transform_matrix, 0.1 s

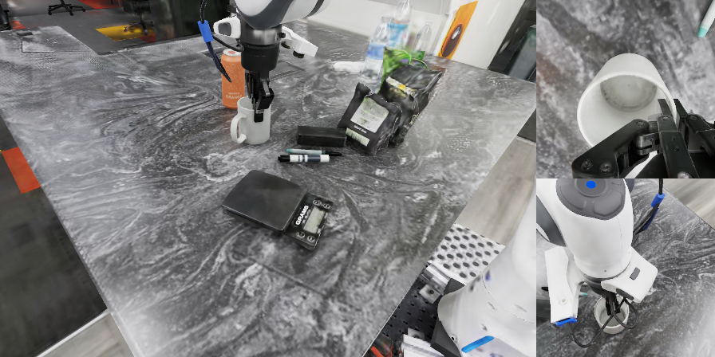R 586 -29 84, -2 -1 -100, -83 56 1, 7. Camera 221 469 420, 41 -64 -65, -81 -59 6
matrix: -0.564 -0.825 -0.022 0.586 -0.825 0.565 -0.012 -0.029 0.022 0.011 -1.000 0.084; gripper: 0.007

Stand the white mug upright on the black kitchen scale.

matrix: -0.573 -0.820 0.000 0.531 -0.820 0.573 -0.002 0.026 0.001 -0.001 -1.000 0.126; gripper: 0.000
